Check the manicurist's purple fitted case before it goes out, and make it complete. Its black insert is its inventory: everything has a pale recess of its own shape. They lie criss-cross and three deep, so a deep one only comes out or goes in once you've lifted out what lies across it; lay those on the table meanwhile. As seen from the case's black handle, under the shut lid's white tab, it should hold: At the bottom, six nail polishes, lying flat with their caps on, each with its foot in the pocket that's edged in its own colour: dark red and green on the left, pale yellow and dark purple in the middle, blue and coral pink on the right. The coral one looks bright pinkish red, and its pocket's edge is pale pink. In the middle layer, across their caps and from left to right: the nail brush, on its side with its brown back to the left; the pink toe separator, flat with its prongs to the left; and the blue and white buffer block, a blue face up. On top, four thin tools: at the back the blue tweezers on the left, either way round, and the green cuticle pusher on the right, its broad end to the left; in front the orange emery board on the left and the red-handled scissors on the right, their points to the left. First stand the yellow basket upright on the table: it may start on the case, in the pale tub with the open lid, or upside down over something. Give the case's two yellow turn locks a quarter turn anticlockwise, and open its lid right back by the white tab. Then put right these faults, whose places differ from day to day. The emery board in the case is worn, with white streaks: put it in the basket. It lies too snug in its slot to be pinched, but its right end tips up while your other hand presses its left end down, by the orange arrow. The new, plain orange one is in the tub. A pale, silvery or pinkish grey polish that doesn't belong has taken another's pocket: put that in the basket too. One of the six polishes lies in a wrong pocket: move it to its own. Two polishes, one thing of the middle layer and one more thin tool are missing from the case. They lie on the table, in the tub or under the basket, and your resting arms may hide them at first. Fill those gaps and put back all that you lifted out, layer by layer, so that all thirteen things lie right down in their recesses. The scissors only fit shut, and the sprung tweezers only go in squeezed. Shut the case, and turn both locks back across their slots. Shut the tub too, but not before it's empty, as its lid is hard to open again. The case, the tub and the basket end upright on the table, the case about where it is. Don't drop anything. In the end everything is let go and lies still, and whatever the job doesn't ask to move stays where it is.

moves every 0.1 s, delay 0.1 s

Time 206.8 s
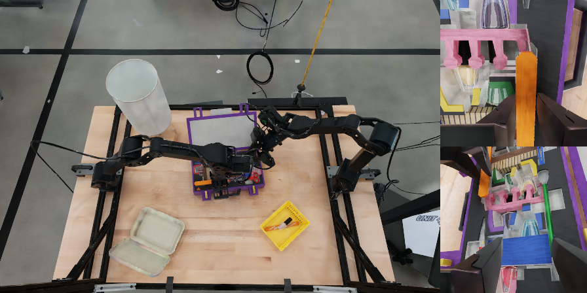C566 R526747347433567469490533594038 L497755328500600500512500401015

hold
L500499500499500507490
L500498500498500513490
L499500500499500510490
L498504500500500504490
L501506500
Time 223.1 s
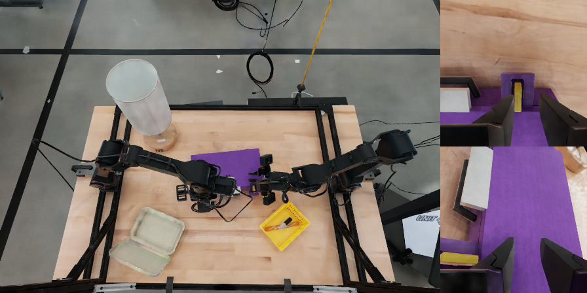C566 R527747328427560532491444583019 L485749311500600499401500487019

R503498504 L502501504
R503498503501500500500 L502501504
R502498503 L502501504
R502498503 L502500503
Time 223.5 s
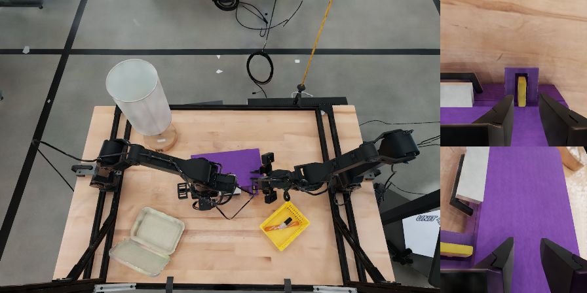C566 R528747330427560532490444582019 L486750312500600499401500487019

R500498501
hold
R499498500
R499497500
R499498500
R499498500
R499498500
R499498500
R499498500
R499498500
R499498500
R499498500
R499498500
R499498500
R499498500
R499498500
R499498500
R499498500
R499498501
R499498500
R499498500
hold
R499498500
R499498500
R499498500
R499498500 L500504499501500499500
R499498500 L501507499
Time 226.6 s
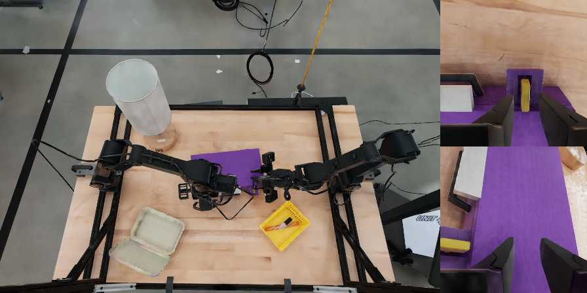C566 R528747330427560533491444582019 L486752312501600500401501487019

R499498500 L500505500
R499498500 L500504500
L500502500500501500494
L500501500500501501494
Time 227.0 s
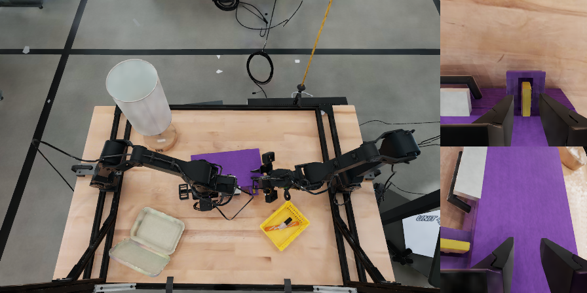C566 R528747330427560533491444582019 L486754312501600500401501487017

L500501500500500500491
L500500500501500500492
L500500500500500500494
L500500500500500500495
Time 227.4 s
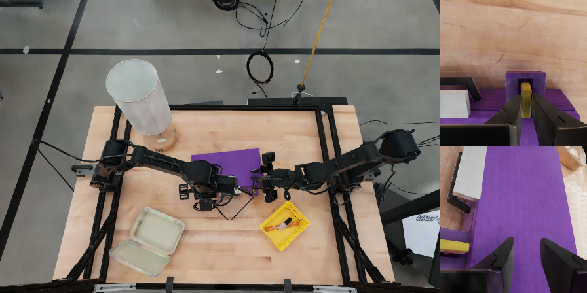C566 R528747330427560533491444582019 L486754312500600500401500488007

L500499500500500500495
L500499499500500500495
L500500500501523500504
L501500500502546499500
L500499500503558499500
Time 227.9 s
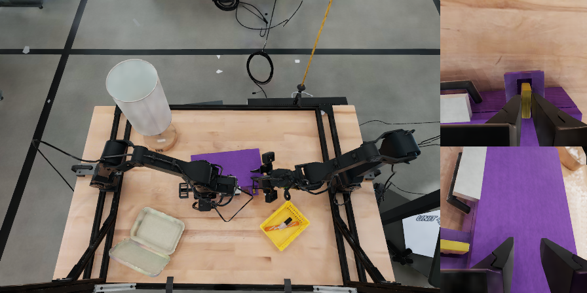C566 R528747330427560533491444582019 L486754312500600500402500518007

L500499500503557500500
L500500500503556500500
L501500500503556500500
L500500500503557500500
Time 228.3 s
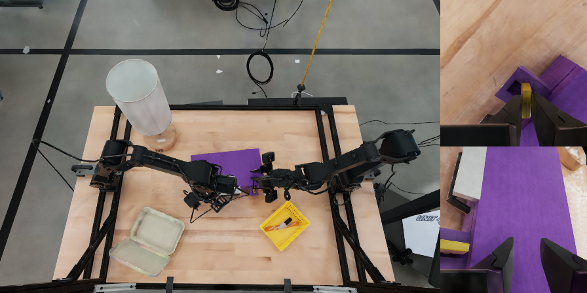C566 R528747330427560533491444582019 L485754311499600500443499582007

L500499500503557499500
L501499500501534499500
L501499500500511500500
hold
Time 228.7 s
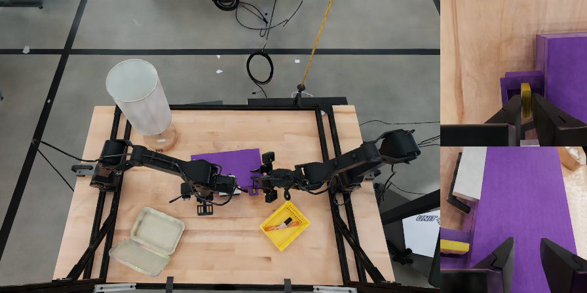C566 R528747330427560533491444582019 L485754311499600500489500599007

hold
hold
hold
L500500500500500499516
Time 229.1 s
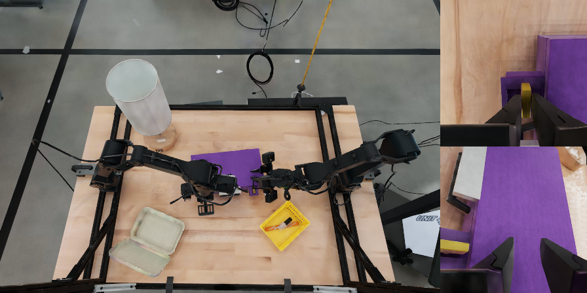C566 R528747330427560533491444582019 L485754311499600500489500599007

L500500500500500499516
L500500500500500500511
hold
hold
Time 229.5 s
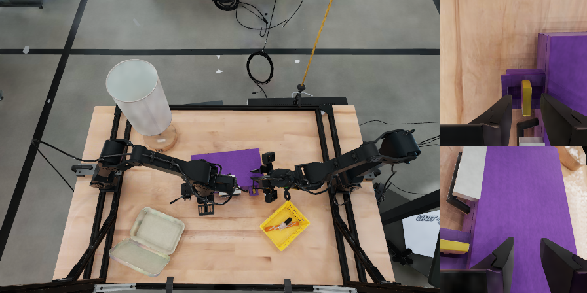C566 R528747330427560533491444582019 L485754311500600500489500599021

hold
hold
R501499496497499493500 L499494500
R502499493495499486500 L499488500
R502498490494499483500 L494488490500500500479
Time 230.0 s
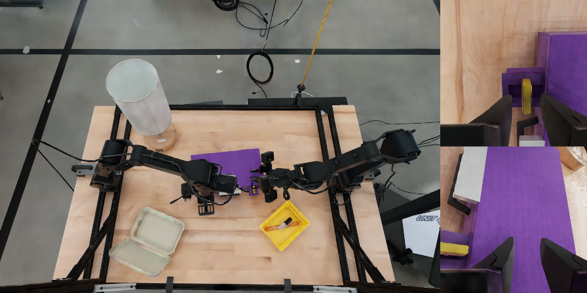C566 R528747329434570529483449584019 L485751311500600500490500599016

R502498490493498482500 L487491481500500500479
R502499491493498482500 L484492476500500500490
R502500490493498482500 L484493478
R502501490494499483500 L484495477
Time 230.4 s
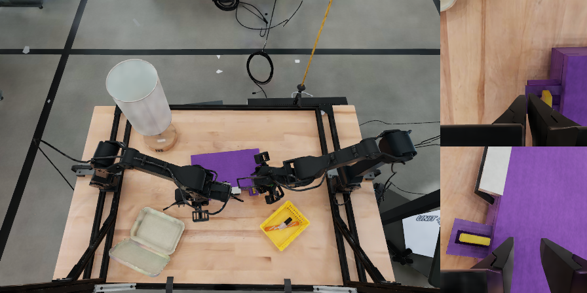C566 R529746325451584522472461588019 L480748303500600500490500599000

R502500490493499483500 L483499476
R503500490493498482500 L483500475499499500500
R503500490493498482500 L483500476
R503501490493498483500 L483500476
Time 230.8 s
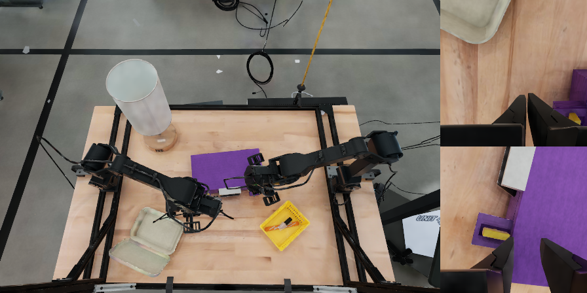C566 R530746321472595512463478590019 L472748294500600500489500599000

R502501490493498483500 L483500476
R502500490493498483500 L484500475
R502500490493498482500 L484500475499499500500
R501500494497475489500 L487500480
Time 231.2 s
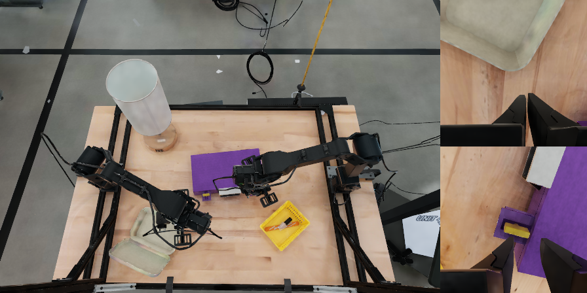C566 R530746318496600502458496591019 L466748284500600500489500599000

R500500498501452497500 L490500486
R500501500502440501500 L492499488
R501500500502441500500 L492499488
R500500499502446500500 L492500489
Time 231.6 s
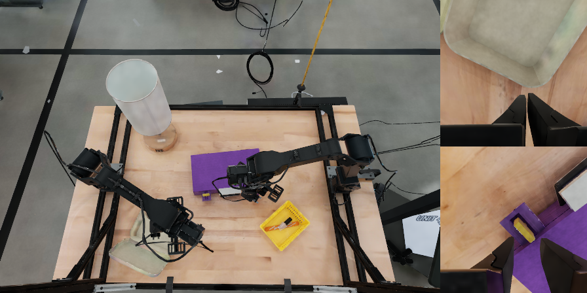C566 R531746317499600500408499540019 L462748278500600500488500599000

R500500500502454500500 L493500491
R500500500501463500500 L494500493
R500500500500479500500 L497499496
R500503499500493500500 L498499497
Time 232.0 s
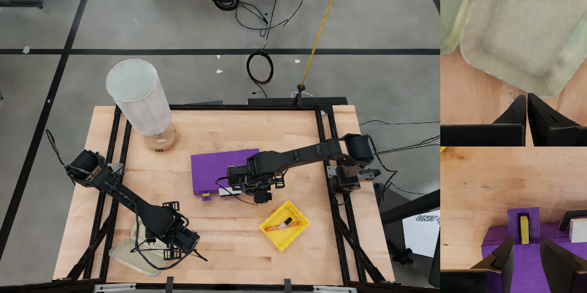C566 R531746317499600500401499488019 L459748275500600500488500599000

R500505500 L498499496
R501505500 L498500496
R500505500 L498500496
R500505500 L497500496
